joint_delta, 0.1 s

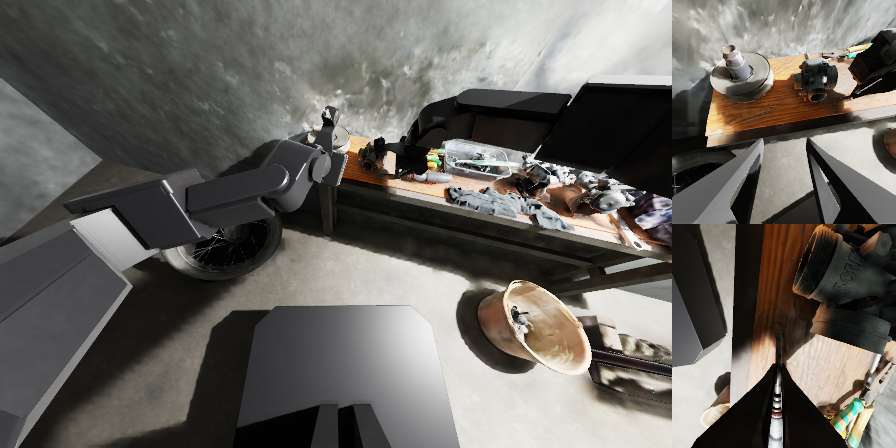R joints -76 35 95 -75 -63 36 58, 617 -163 20, 12 13 -98, 99 -13 10, 6. L joints 53 -27 -76 112 47 52 -55, 583 30 89, 68 -33 -66, -44 -90 -1, 47. Torso joints 220. Base. Camera 216 24 424, 50 0 -86, -1 -100 0

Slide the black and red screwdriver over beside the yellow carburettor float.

R507499492505511503504494 L500500500500500500500501 B500500500
